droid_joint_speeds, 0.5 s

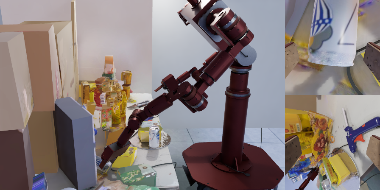R joints 98 -92 -86 -85 122 20 -44, 209 -291 172, 83 22 -51, -49 -14 -86, 74. L joints 0 80 -10 -29 -73 20 25, 563 326 49, 46 -25 -85, -64 -76 -12, 74. Camera 537 1776 934, -10 -93 -34, -99 10 0

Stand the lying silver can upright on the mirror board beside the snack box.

[0.00, 0.00, 0.00, 0.00, 0.00, 0.00, 0.00, 0.00, -0.26, 0.59, -1.56, 1.09, 0.41, 0.04, 1.21, 0.00]
